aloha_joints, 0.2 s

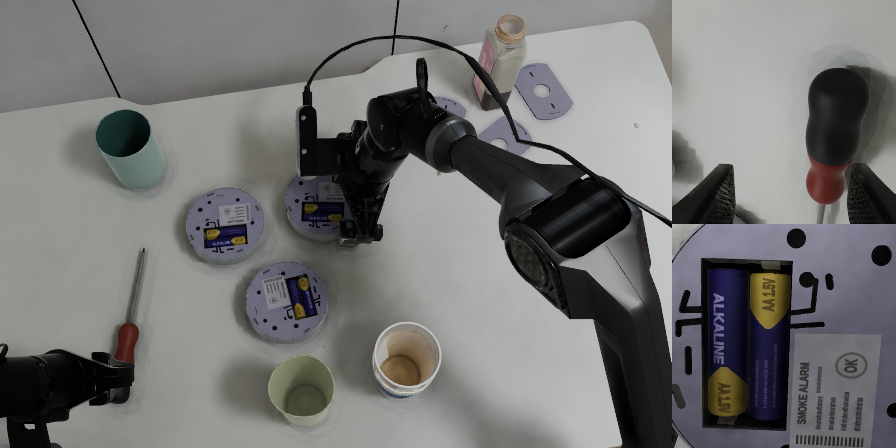R joints 22 133 -96 15 50 -69, 419 -75 22, 3 25 -97, 99 -17 -1, 99. L joints 11 90 -28 -51 37 -117, 235 243 73, 19 -43 -88, 22 90 -38, 46. Camera 7 18 941, 39 -7 -92, -19 -98 0
[0.198, 1.570, -0.495, -0.890, 0.649, -2.037, 0.46, 0.393, 2.328, -1.669, 0.265, 0.873, -1.198, 0.99]

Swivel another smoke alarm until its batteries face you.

[0.198, 1.570, -0.495, -0.890, 0.649, -2.037, 0.46, 0.364, 2.268, -1.639, 0.263, 0.911, -1.217, 1.00]
